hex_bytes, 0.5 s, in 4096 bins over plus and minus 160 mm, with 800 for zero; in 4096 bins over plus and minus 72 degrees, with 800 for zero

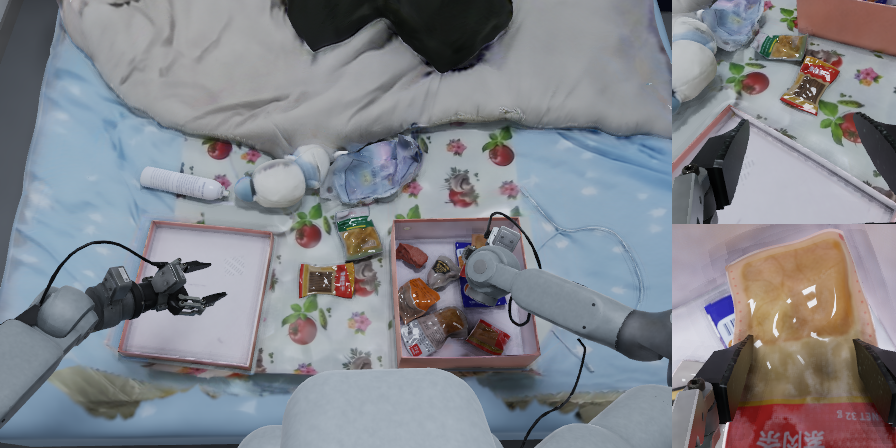R 335 1301 472, 20 91 36, 89 -2 -45, 64. L -243 1123 369, 67 63 40, 51 0 -86, 65. Camera 1365, -1 92 40, 100 1 0

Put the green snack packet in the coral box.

8107FB7F88007F77FF344800800800800800800586
